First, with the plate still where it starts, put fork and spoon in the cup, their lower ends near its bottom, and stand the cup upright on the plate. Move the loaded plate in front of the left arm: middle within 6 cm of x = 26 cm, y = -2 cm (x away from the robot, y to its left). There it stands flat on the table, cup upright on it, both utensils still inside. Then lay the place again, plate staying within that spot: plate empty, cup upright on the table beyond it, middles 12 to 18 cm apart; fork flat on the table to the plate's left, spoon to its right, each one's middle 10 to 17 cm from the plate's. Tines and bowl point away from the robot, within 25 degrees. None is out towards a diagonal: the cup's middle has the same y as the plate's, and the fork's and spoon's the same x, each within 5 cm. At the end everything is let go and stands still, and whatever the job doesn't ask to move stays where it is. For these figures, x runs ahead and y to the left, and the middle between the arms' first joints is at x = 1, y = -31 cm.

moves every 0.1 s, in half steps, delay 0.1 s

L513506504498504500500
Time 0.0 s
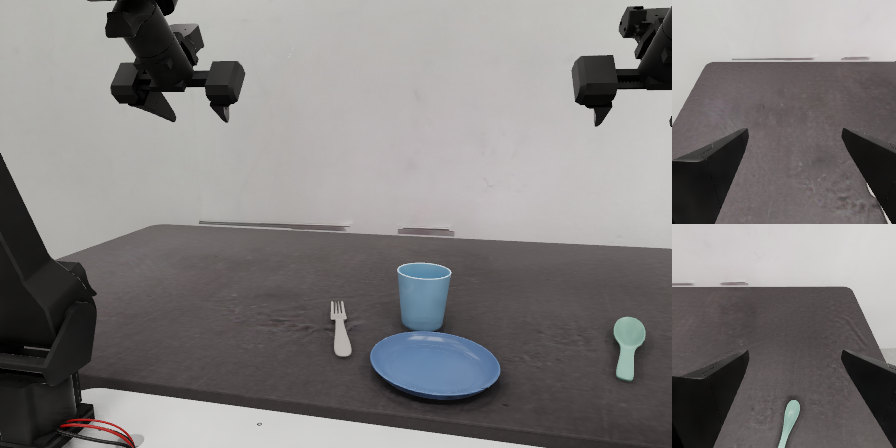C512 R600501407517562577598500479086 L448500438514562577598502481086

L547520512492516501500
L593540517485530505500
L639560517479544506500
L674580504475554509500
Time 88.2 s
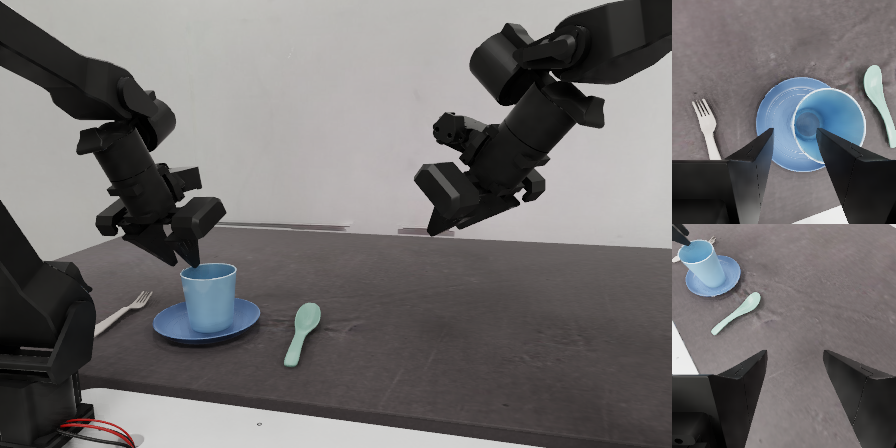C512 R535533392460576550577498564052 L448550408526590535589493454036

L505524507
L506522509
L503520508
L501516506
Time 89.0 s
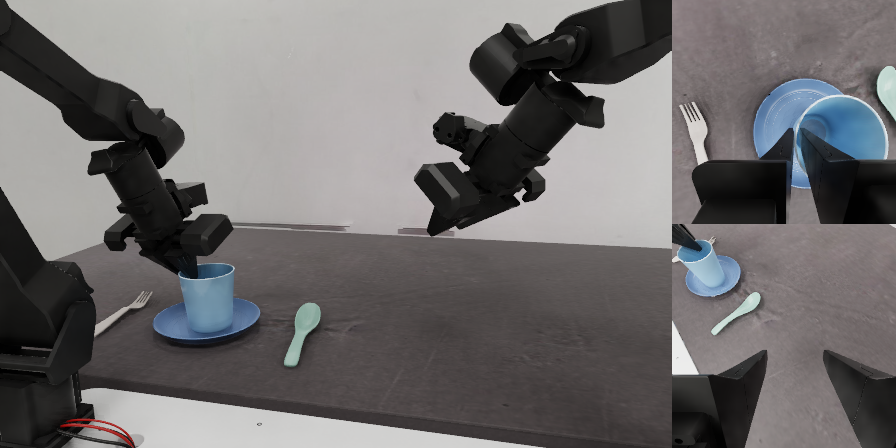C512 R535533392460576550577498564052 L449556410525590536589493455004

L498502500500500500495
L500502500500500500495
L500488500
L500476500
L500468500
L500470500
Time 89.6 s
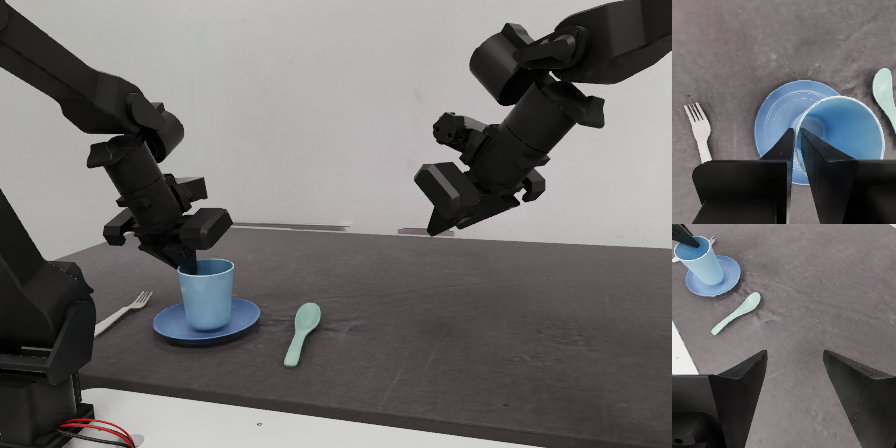C512 R535533392460576550577498564052 L449553410525590536589493455004

L500470500
L500480502
L500492500
hold
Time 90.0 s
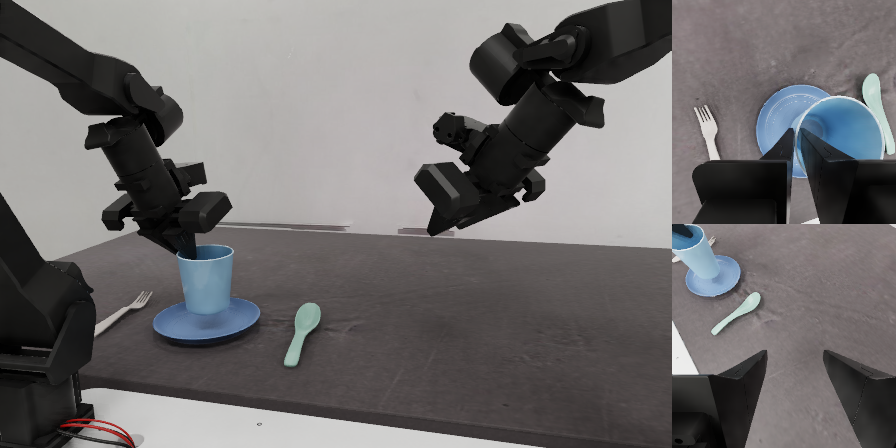C512 R535533392460576550577498564052 L449549410525590536589493455004

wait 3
L500496512
L505494538500496500496
L509488572500492500496
L515488601500490498496
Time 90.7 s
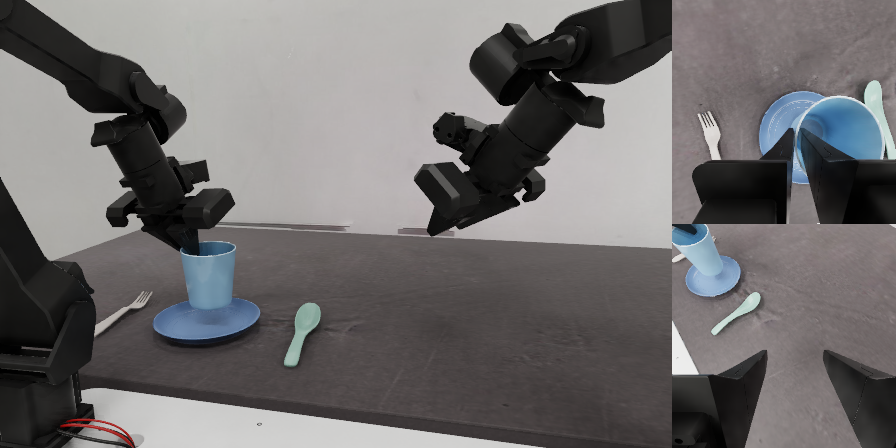C512 R535533392460576550577498564052 L450548415525590536590493457004

L518498617500490498496
L521510622502490500496
L519518614502488500496
L515522593500490500496
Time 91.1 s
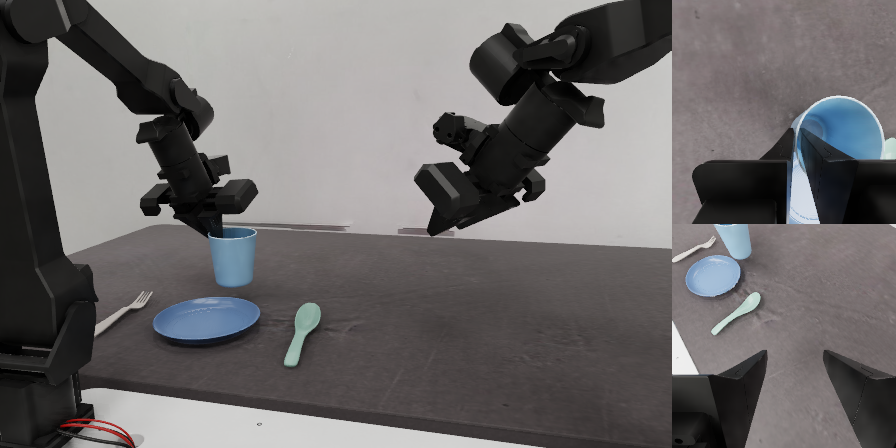C512 R535533392460576550577498564052 L453548438522590538593492463004

L511516557
L504508524
L501502506
hold
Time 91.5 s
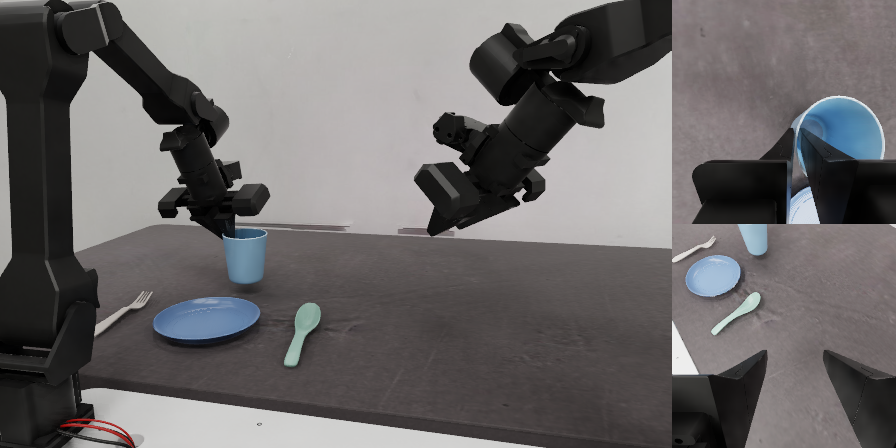C512 R535533392460576550577498564052 L455551448521590538594492467004

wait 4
L500510500
L500520500
L500528500
L500526500
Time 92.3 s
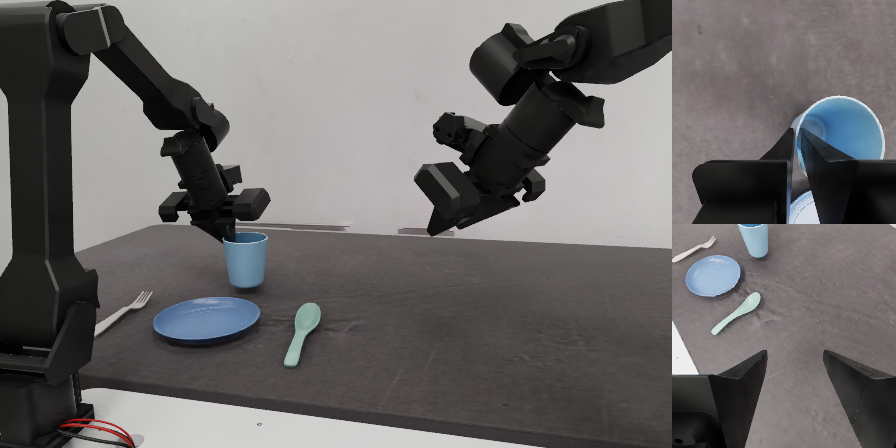C512 R535533392460576550577498564052 L455554448521590538594492467004

L500520500
L500510498500500500526
L500504498500500500526
L500502498500500500521
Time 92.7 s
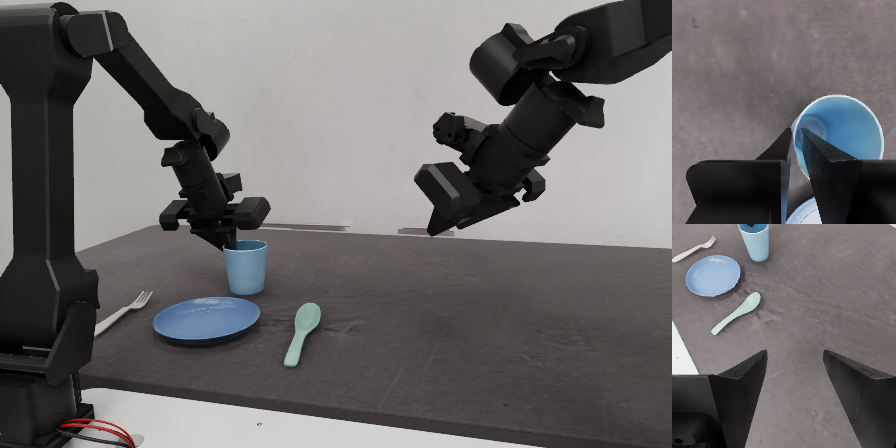C512 R535533392460576550577498564052 L455557448521590539594492467018

hold
hold
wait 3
L500488498500500500511
L499478496498500500511
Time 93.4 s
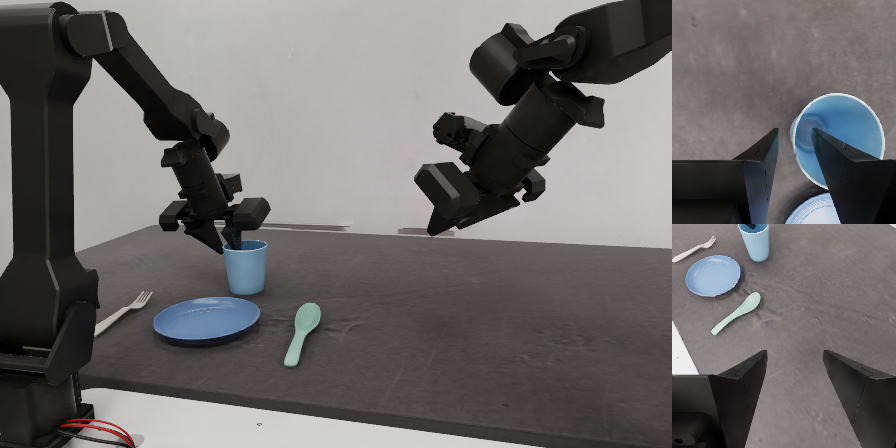C512 R535533392460576550577498564052 L455557448521590539594492467032

L499470496500500500507
L497470496
L497468496
L499468496
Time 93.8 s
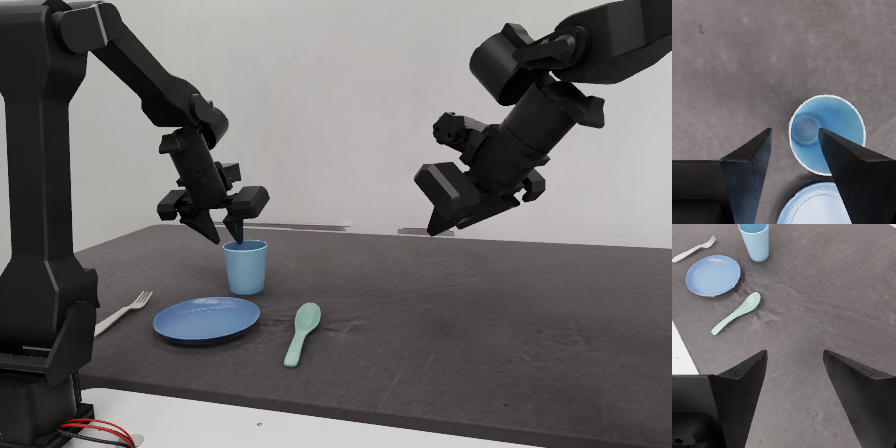C512 R535533392460576550577498564052 L455551447521590538594492467042

L502482498
L502494500
hold
hold
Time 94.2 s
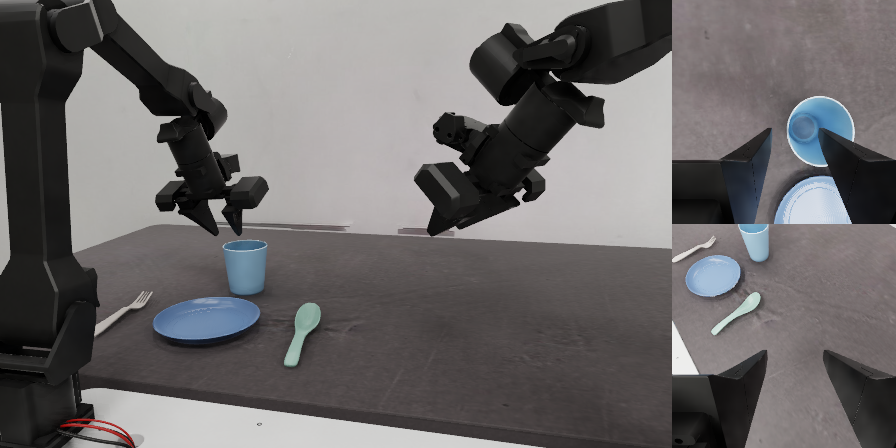C512 R535533392460576550577498564052 L454548446521590538594492467042

hold
L499494494498500500500
L493476473496496503500
L490450447493492507500
L483432422492490510500
L476426405490488510500
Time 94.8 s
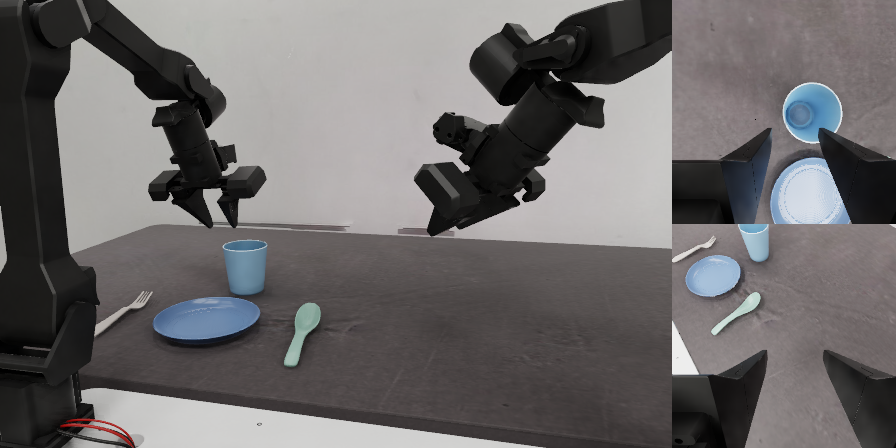C512 R535533392460576550577498564052 L453542439517592536595494470042

L471428398490488510500
L471436400490488510500
L474450415494490509500
L482470444497494505500
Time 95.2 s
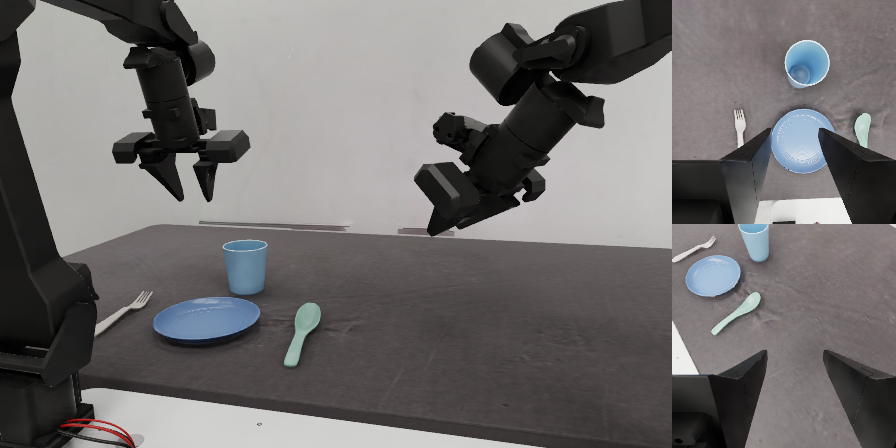C512 R535533392460576550577498564052 L448528420508595530597499478042

L492488477
L499496496
hold
hold
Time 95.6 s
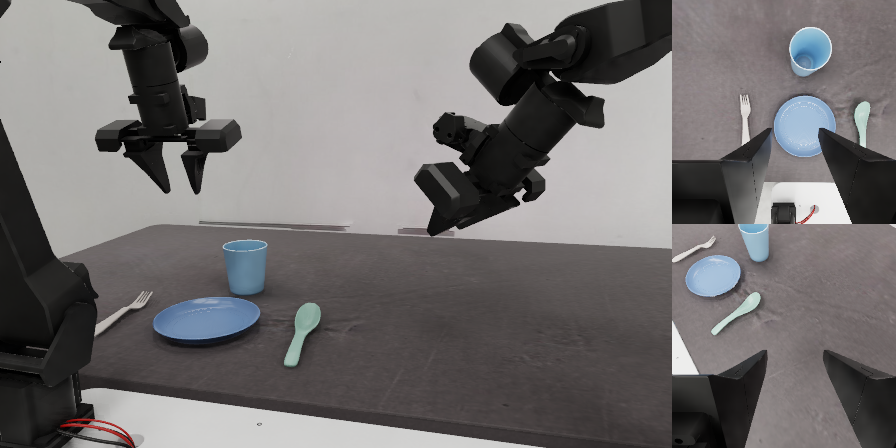C512 R535533392460576550577498564052 L446525415506595530598501480042

hold
hold
hold
hold
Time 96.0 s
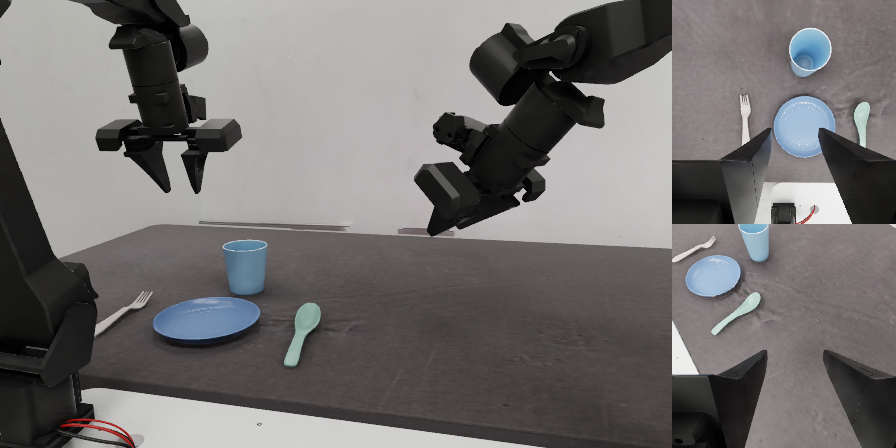C512 R535533392460576550577498564052 L446525415506595530598501480042

hold
hold
hold
hold
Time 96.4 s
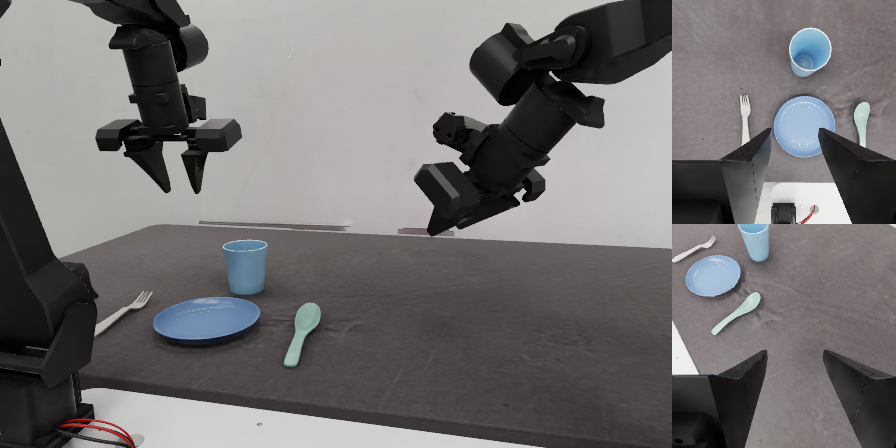C512 R535533392460576550577498564052 L446525415506595530598501480042

hold
hold
hold
hold
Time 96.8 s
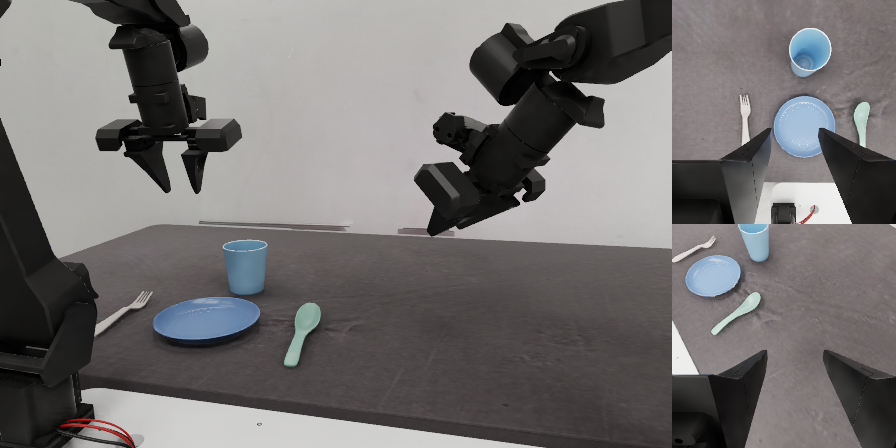C512 R535533392460576550577498564052 L446525415506595530598500480042

done
